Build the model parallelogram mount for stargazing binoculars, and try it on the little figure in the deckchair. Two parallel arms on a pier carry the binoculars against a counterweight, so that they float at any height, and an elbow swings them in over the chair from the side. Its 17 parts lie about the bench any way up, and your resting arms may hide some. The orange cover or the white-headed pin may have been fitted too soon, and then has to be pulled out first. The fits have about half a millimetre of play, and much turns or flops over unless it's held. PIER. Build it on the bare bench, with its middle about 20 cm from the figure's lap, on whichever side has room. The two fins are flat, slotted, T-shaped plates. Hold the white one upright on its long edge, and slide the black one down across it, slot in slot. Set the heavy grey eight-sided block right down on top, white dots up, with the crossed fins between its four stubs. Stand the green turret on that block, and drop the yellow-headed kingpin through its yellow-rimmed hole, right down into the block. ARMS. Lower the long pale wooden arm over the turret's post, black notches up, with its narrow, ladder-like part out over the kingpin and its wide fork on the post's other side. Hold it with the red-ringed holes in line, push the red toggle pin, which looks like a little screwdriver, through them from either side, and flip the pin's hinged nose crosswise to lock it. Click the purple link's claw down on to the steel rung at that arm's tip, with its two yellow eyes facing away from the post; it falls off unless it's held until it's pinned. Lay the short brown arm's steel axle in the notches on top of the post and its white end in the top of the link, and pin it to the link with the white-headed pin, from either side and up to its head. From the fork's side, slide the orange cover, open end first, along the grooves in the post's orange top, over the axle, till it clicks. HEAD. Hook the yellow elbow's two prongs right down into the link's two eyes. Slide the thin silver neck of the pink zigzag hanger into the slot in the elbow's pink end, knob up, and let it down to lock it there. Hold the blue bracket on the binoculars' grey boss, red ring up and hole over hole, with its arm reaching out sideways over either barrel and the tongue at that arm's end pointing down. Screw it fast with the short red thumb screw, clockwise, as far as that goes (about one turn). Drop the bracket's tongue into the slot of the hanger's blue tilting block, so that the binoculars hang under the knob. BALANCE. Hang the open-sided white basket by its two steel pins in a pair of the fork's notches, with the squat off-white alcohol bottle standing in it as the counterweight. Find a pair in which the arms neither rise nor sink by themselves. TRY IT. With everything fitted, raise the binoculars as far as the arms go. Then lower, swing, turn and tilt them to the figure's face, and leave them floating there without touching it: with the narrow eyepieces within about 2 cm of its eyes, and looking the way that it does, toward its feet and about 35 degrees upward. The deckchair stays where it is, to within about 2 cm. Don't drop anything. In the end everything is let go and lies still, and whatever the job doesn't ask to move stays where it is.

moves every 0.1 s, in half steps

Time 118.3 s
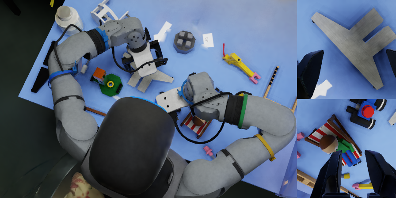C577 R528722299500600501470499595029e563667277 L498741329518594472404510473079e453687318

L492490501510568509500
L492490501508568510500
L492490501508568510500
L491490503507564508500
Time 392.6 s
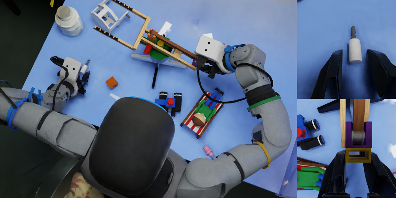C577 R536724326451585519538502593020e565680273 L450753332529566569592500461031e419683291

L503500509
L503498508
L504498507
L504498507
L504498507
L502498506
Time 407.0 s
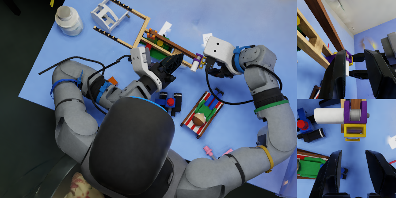C577 R542720323452586518539502592030e568677269 L518700327565521573548414482022e450700312

R516482465 L422416563523464473500e455488492
R503498453 L411424560526462478500e446490485
R477510451504502507500 L394442553533462491500
R459512459507506508500 L387448545539462497500
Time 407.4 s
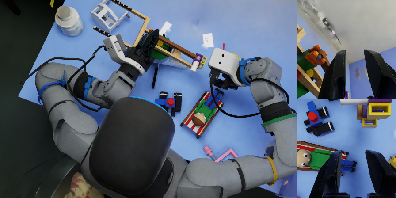C577 R542721315451585519540502592030e571677262 L501689338547503588545413479022e440696308

R429516461511512513500 L379470529542466511500
R415518461514516516500 L378482514545470521500
R404520461515520518500 L382498496544480536500
R406518467514520516500 L393510484542488543500
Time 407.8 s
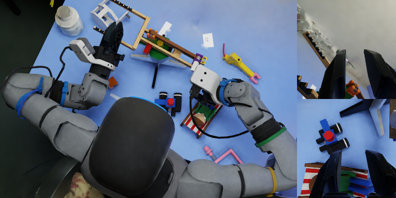C577 R529725308446578531549499587030e571682256 L479688341532487594563429469022e425687299

R404520474514520516500 L406530473537498553500
R404522478512520517500 L417544463533504559500
R399524488513522519500 L431564454526512563500
R395528496514524516500 L442576448520520565500
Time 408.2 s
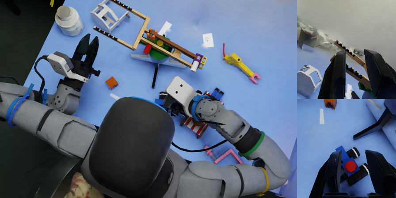C577 R511729306443568545560498580030e567694256 L464696334540482590581461456022e420678292

R386534507514524516500 L453586449511522564500
R382538515512524517500e418590532 L458592451506524561500
R390538525512524515500e412576528 L467584459500520551500
R402540527511524513500 L471576464498516543500
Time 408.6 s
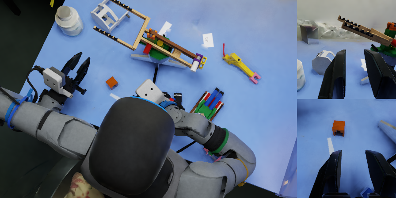C577 R490734310443558558571499570030e553709262 L458709327555492583582490444022e419679290

R417534522510518511500 L478558472498512532500
R430528518509514508500 L481546477496508527500
R451518511508510504500 L487530487497504516500e494502487
R459510503506506504500 L489518491495500510500e495500487
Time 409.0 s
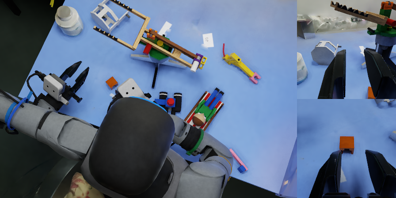C577 R479738315447552566577499563030e542715263 L457715323561499579579498439022e418680289

R478506497 L487510500498496507500
R483500493 L493504504
R489498491 L492508501
R488496489 L491510499496498506500
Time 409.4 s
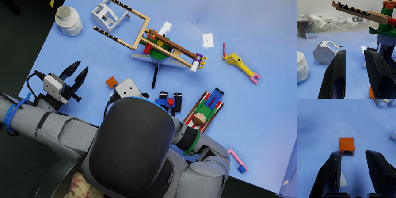C577 R479739315448552568579498562030e541716263 L457715324560498580580499440022e418680288

R486496490 L492510496496498506500
R486496490 L493508498
R489496493 L496504499
R494496494
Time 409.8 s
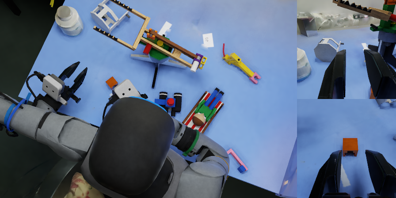C577 R477739314447551567578499563030e540716263 L456716323560501580580500440022e418680288

R497498497
hold
hold
hold
hold
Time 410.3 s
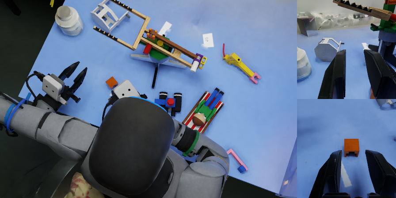C577 R477739314446551567578499563030e540716263 L456716324560501580580500440022e418680288

R496508506498500501513
R491514511498502501513
R486526520500502500507
R482532527
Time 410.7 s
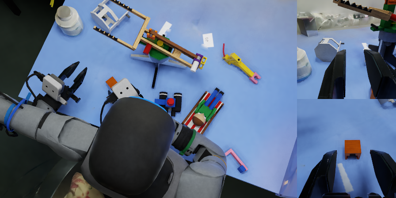C577 R475741316447551568578500562043e538716263 L456716324560501580580500440022e418680288

R483536529
R482534527
R486530522
R489524518
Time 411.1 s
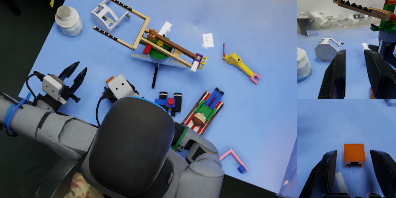C577 R472747320447551568579500562043e534716265 L456716324560501580580500440022e418680288

R494518515
R493512511
R496506506
R497502503
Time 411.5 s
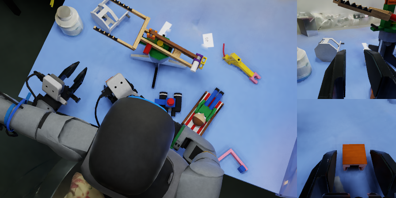C577 R471749322447551568579499562043e532716266 L456716324560501580580500440022e418680288

hold
hold
hold
hold
hold
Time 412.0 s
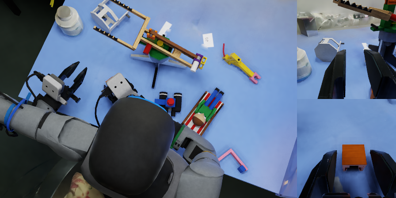C577 R471749322447551568579499562043e532716266 L456716324560501580580500440022e418680288

hold
R500500500501500502460
R500500500499500503460
R500500500498500501471
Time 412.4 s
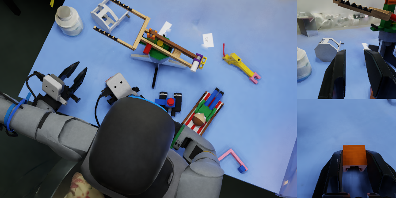C577 R471749322446550568578499562027e532716266 L456716324560501580580500440022e418680288

R502502499498502501474
R503502501500502500473
R500500500500500500473
hold
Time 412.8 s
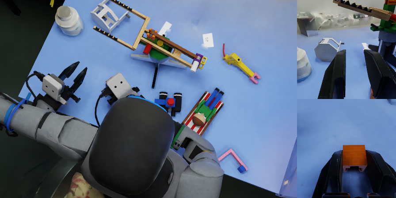C577 R471749322447550568578500562027e532716266 L456716324560501580580500440022e418680288

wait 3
L502500499e499502498
L506500498501502497500e499504496
L510498499e498508494
L516498499502502493500e497510491
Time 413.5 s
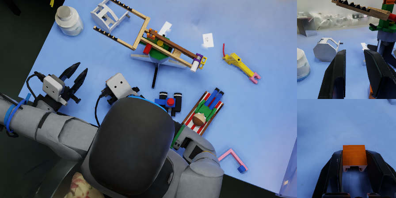C577 R471749322447551568578499562027e532716266 L456716323560501580580500440022e418680287

L519498500501500491500e495512485
L522494501503500490500e494514481
L520490504503500490500e492510477
L521486506506500492500e493508473
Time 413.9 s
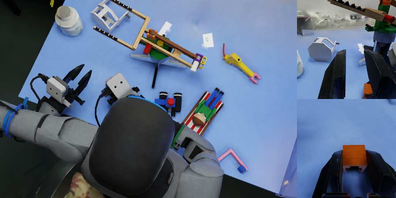C577 R471749322447551568578499562027e532716266 L459716322561500580579496439022e417682283

L516484509506498492500e492508469
L512480511506496494500e491504467
L506476511504496494500e492500465
L504472511505498496500e491496463
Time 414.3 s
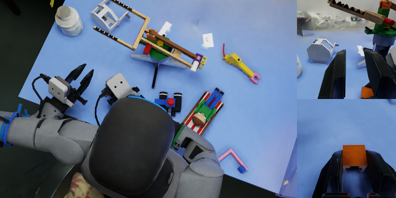C577 R471749322447551568578499562027e532716266 L460715322559499581581494441022e415682277

L498470513506498498500e493492460
L494468513506498500500e495488460
L491466511e495484461
L489464510505500502500e497482465
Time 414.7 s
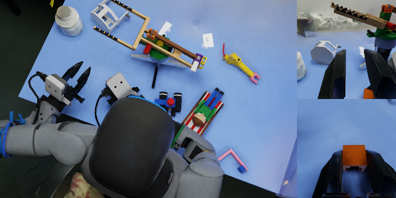C577 R471749322447551568578499562027e532716266 L458712323558500581581495442022e414679271

L489466510e499480466
L490466508506502504500e500478470
L492468507506502504500e500480475
L492472503504502505500e501480478
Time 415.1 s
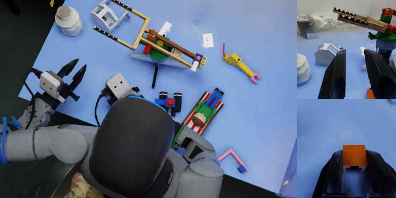C577 R471749322447551568578499562027e532716266 L456709323559502580580498441022e414676266

L495476504e502486482
L497482503503502501500e502490487
L499486503e501496491
L499490503
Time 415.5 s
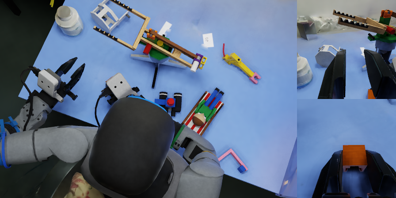C577 R471749322447551568578499562027e532716266 L456707323561503579579499439022e414674264

L499492503
L498494501
L498494501
L498494501
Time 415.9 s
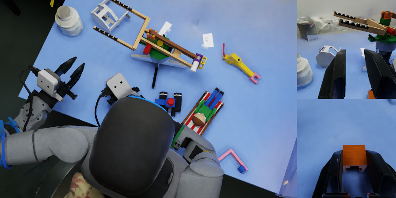C577 R471749322447551568578499562027e532716266 L456706324560502580580499440022e414674264

hold
hold
hold
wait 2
R500490500
